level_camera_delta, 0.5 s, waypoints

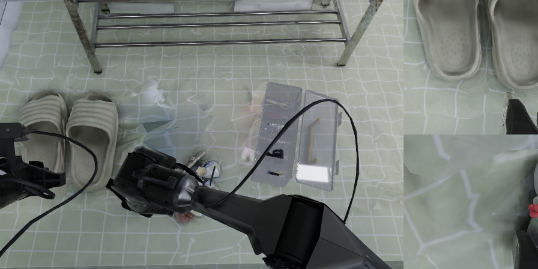R -123 748 207, -8 100 4, 92 9 -37, 14. L -288 594 226, -1 86 50, 100 -1 2, 20. Camera 761, 0 89 45, 100 0 0

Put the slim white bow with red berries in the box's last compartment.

R511447507505493508496 L500500500500500500499
